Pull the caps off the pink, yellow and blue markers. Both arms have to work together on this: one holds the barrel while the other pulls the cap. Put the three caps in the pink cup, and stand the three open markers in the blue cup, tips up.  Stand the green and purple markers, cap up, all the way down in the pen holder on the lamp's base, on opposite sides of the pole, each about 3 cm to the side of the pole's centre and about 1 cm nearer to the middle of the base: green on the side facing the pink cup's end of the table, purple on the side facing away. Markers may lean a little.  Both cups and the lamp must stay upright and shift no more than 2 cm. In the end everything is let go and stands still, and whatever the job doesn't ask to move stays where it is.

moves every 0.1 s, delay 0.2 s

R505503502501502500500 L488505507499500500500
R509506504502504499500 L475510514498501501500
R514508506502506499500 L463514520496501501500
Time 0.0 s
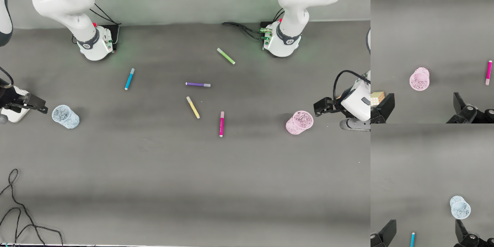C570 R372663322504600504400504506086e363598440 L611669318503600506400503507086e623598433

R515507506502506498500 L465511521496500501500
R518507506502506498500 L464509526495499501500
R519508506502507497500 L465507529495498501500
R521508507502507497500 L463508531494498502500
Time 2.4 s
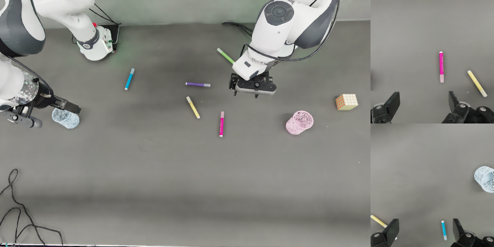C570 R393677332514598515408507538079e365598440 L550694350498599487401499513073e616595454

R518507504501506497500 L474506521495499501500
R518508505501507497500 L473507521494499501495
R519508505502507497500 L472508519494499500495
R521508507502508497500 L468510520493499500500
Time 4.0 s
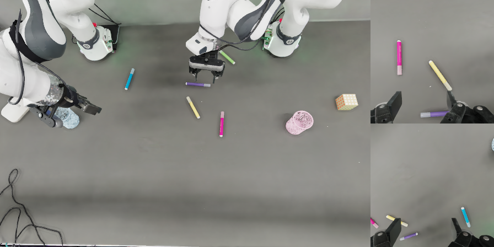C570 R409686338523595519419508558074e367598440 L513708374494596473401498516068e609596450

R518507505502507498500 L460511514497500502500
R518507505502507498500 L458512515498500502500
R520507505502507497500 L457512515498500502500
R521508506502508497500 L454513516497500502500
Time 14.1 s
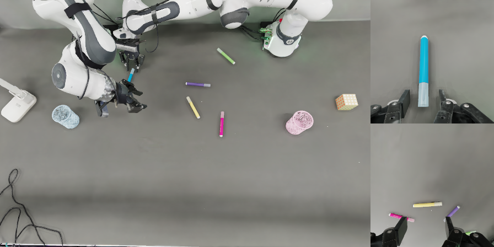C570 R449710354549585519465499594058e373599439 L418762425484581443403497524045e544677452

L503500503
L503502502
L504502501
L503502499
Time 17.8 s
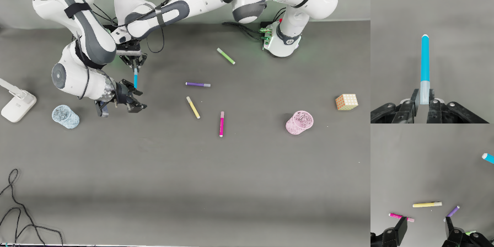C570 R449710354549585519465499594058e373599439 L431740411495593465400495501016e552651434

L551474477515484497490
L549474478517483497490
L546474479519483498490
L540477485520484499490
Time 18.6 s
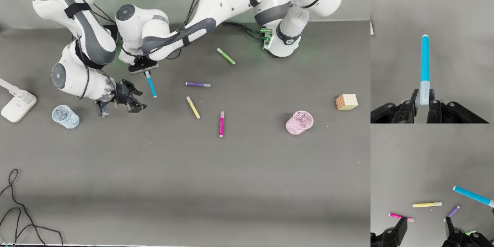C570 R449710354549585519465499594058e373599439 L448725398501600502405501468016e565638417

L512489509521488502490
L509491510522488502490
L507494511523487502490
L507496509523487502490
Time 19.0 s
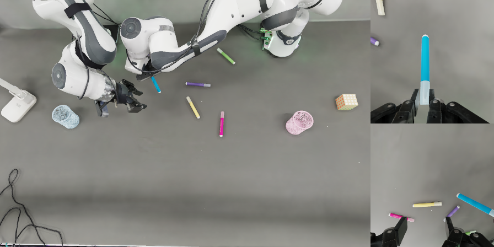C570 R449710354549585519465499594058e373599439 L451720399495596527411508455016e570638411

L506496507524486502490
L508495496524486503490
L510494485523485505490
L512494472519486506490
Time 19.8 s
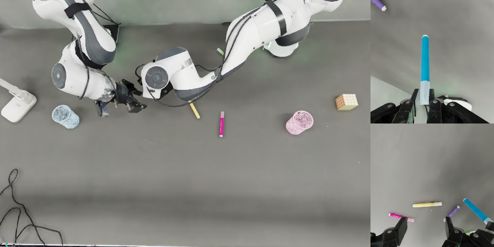C570 R449710354549585519465499594058e373599439 L454715391476578558422521440016e580643399

L509498471506495507490
L510498465506495508490
L509499471505496507490
L513501469506493509490
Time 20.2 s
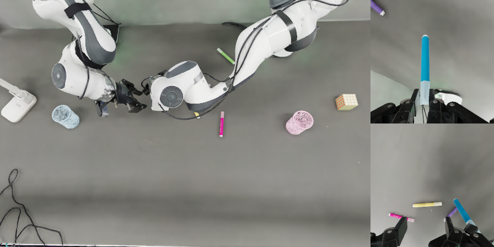C570 R449710354549585519465499594058e373599439 L457713381468572562425520437016e585645394

L517503469507491511490
L519505471506490512490
L529510478506488514490
L535514486506486515490
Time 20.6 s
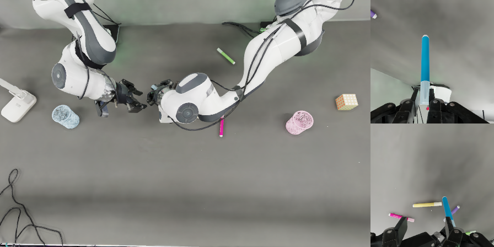C570 R449710354549585519465499594058e373599439 L461713368455564562429516431016e592646389

L540518498506484517490
L545521507505483517490
L545521515505484515490
L542519519504486513490
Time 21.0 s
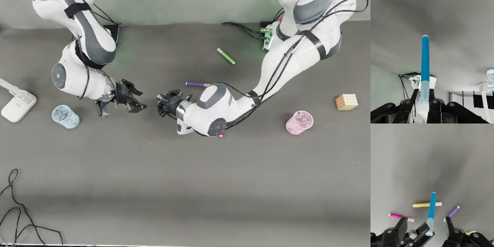C570 R449710354549585519465499594058e373599439 L467716360437552557438509422016e606646385

L534515520503488511490
L522509518502492508490
L517507516502493507490
L513505514501494506490
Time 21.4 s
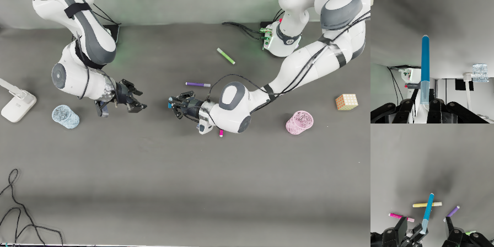C570 R449710354549585519465499594058e373599439 L478721360422541548450505414016e624646382

L512505513501494506490
L513504513501495506490
L514503512501495506490
L514503512502495506490
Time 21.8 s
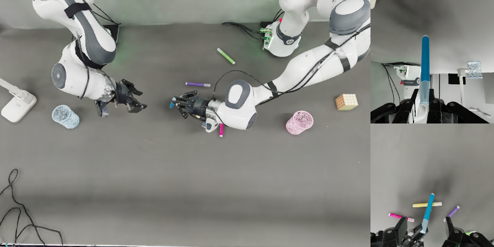C570 R449710354549585519465499594058e373599439 L481723361417536543455504411016e631649381

L513502512502495506490
L511501512501496505490
L508500513501498503490
L506498513
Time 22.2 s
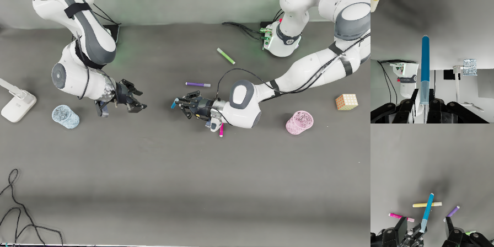C570 R449710354549585519465499594058e373599439 L484725361414531539459503409016e636653380

L504497512
L504497512
L504498512
L504499512
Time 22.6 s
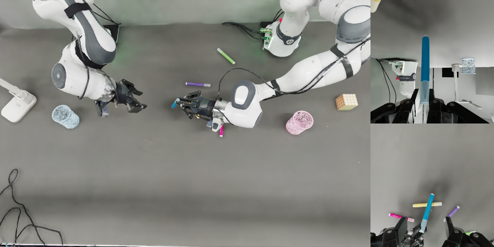C570 R449710354549585519465499594058e373599439 L484725361413529539460503408016e638655380

L505499511
L504499508
L503499504
hold
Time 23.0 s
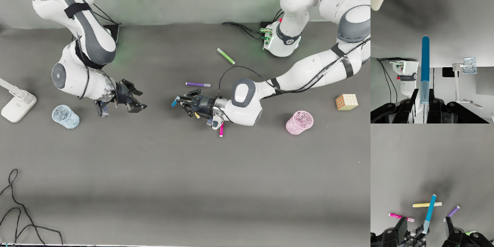C570 R449710354549585519465499594058e373599439 L485725363413529539460503408016e639654380

hold
L499500498
L498501499
L498501499
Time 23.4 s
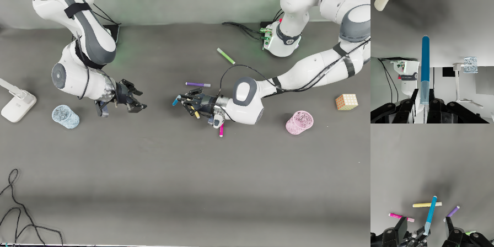C570 R449710354549585519465499594058e373599439 L486724364412529539460503408016e640654380

L498501499
L498501499
L498501499
L498501499
L498501499
L498501499
L499501498
L499501498
L499501498
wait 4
R512506506503507498494
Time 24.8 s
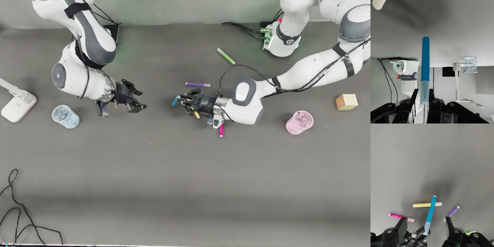C570 R449710354549585519465499594058e373599439 L485724364412529538461503408016e640654380

R525512511506513497494
R537518517509519495491
R545523520509523495500
R547527520510524495494
R543527518510523496500
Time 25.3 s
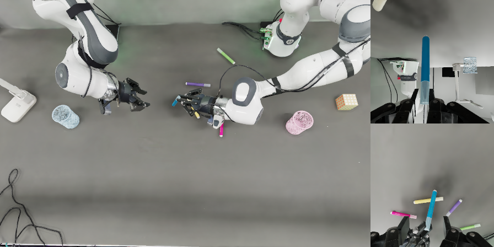C570 R456712357555582518476495597049e374599439 L485725364412529538461503408016e639654380

R533523513508519497500
R526522508506514498500
R521521504504511499500
R519521502503509500500
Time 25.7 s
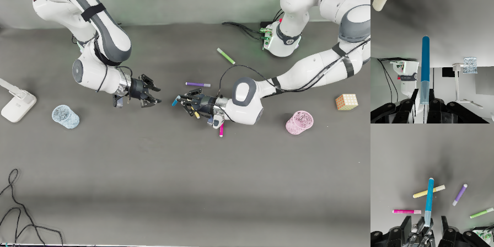C570 R466716362560578515490489599046e377599439 L485725364412529538461503408016e639654380

R518521502503508500500
R517519502503507500500
R516517501503507500500
R515516500502506500500
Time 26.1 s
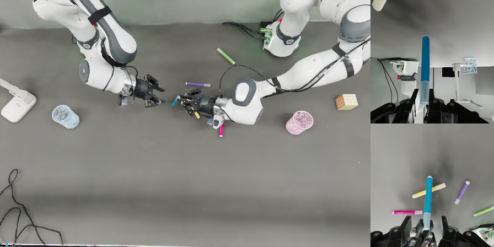C570 R470720364562578514494488599046e379600437 L485725364412529538461503408016e639654380

R515515499502506500500
R516514499502506499500
R515513498502506499500
R513511497502505499500
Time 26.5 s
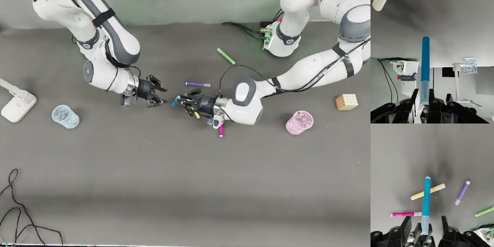C570 R472722365562578513496486599046e380601436 L485725364412529538461503408016e639654380

R511510496501505500500
R510509496501505500500
R510508497501504500500
R510508497501504500500
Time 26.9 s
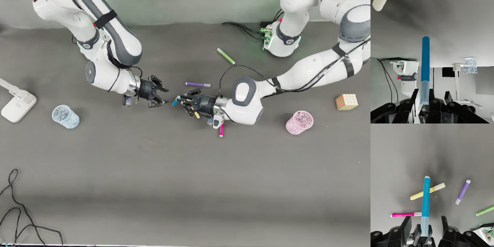C570 R473724365562577513497486599046e381602435 L485725364412529538461503408016e639654380

R508507498501504500500
R506506498501503500500
R503503499
hold
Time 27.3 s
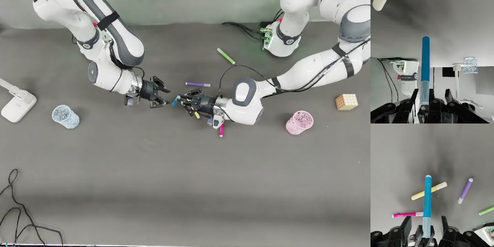C570 R475725365563577512499485599046e382602434 L485725364412529539460503408016e639654380

R499498499
R499497500
R498498500
R498498501
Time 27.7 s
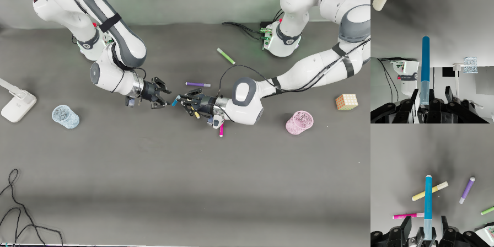C570 R476726364563577512500485599046e383603433 L485725364412529539460503408016e639654380

R498498501
R498498501
R498498501
R498498501
R498498501
R498498501
R498498501
R498498501
R498499501
R498500501
R497500502
R498501502
R498501502
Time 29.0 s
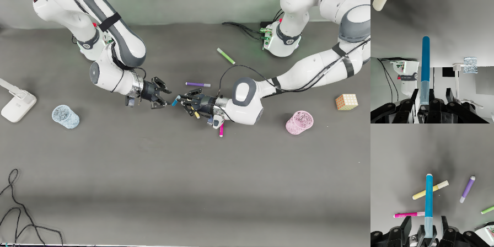C570 R476725364563577511501485599046e383603433 L485725364412529539460503408016e639654380

R499500502
hold
hold
hold
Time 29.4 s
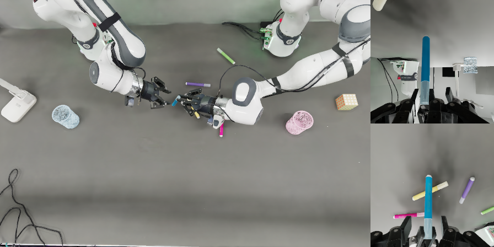C570 R475726364563577511501485599046e383603433 L485725364412529539460503408016e639654380

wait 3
R507513503
R514526505
R519532505
R523537503
R521533499
R519525495
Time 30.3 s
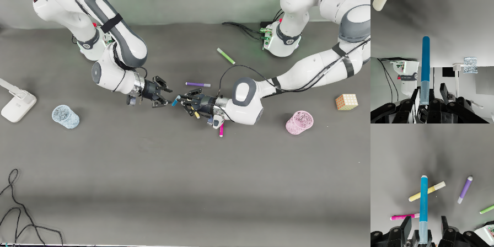C570 R477729367563576512501483599046e384603432 L485725364412529539460503408016e639654380

R516517492498499500488
R513511490498499499488
R511508490497499499489
R510508492
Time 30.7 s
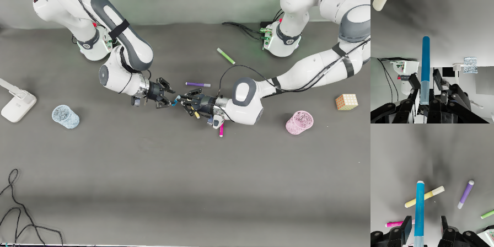C570 R479734368562577513501482598040e387605429 L485725364413529539460503408016e639654380

R510508493
R509508493
R509508494
R507508495
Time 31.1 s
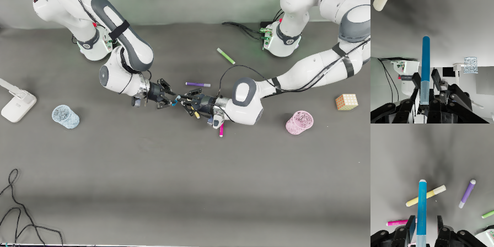C570 R480734368563577512501483599034e387606428 L485725364413529539460503408016e639654380

R504505497
R501502499
R499499500500501500466
R498497500500501500466
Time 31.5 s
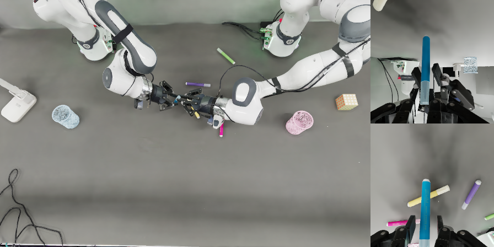C570 R482737366563577512500485599034e389607426 L485725364413529539460503408016e639654380

R498496501500500500468
R498497502500500500482
R498497502500500500485
R498497502500500500485
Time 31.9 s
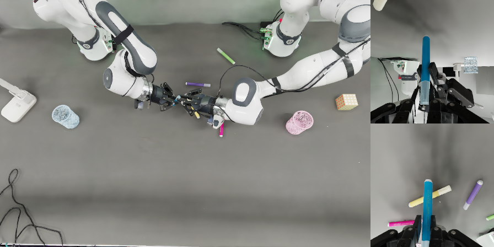C570 R482737366563577511501485599015e389608426 L485725364413529539460503408016e639654380

R498497502500500500485
R498497502
R498497502
R498497502
R498497502
R498497502
R499497502
R498500502 L502498499
R498502502 L503496498
R498505503 L505492497
